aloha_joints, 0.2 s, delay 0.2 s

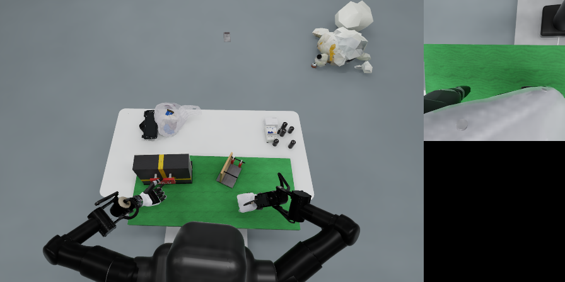R joints 95 -56 -28 109 -132 8 33, 275 -209 153, -25 -31 -92, -5 95 -31, 68, tips -57 100 189, -60 185 202, -63 120 151, -83 124 141, -103 129 132. L joints -31 60 -26 -103 -56 24 11, 387 230 177, 90 -44 -1, -1 -1 -100, 59, tips 35 101 188, 37 193 197, 43 126 147, 64 131 139, 85 135 132. Camera 34 -18 1286, 47 1 -88, 4 -100 1
[-0.541, 1.041, -0.446, -1.802, -0.982, 0.412, 0.189, 0.65, 0.035, 0.101, 0.188, 0.037, 0.193, 0.197, 0.043, 0.126, 0.147, 0.064, 0.131, 0.139, 0.085, 0.135, 0.132, 1.666, -0.969, -0.494, 1.910, -2.310, 0.135, 0.570, 0.73, -0.057, 0.100, 0.189, -0.060, 0.185, 0.202, -0.063, 0.120, 0.151, -0.083, 0.124, 0.141, -0.103, 0.129, 0.132]

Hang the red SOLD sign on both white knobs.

[-0.553, 1.029, -0.448, -1.786, -0.979, 0.418, 0.195, 0.14, 0.035, 0.101, 0.188, 0.037, 0.193, 0.197, 0.043, 0.126, 0.146, 0.064, 0.131, 0.139, 0.085, 0.135, 0.132, 1.666, -0.969, -0.494, 1.910, -2.310, 0.135, 0.570, 0.80, -0.057, 0.101, 0.189, -0.060, 0.185, 0.202, -0.063, 0.120, 0.151, -0.083, 0.124, 0.141, -0.103, 0.129, 0.132]
